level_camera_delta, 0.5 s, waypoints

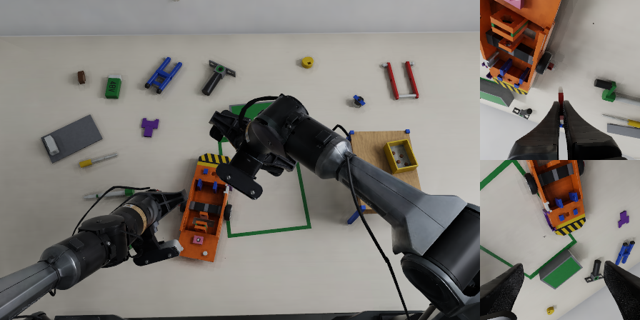R 8 685 327, -21 94 28, -84 -32 43, 94. L -163 765 255, 14 82 56, -93 30 -21, 5. Camera 850, 0 91 41, 100 0 0

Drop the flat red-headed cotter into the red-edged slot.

R500500500500500500501 L517498490499535527495
